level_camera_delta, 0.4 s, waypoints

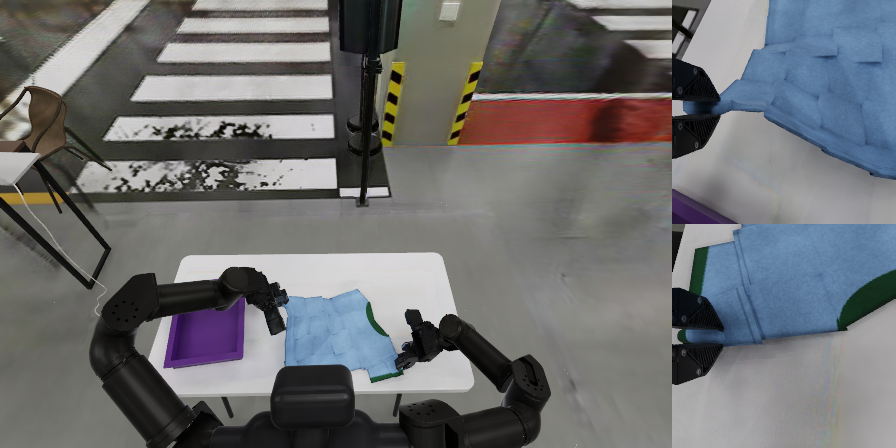R 239 1284 429, -22 98 -2, 97 22 11, 12. L -183 1086 580, 15 93 34, -90 26 -34, 12. Camera 1313, 0 76 65, 100 0 0

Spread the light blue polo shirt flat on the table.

R588501513500503499488 L529596499490503497488
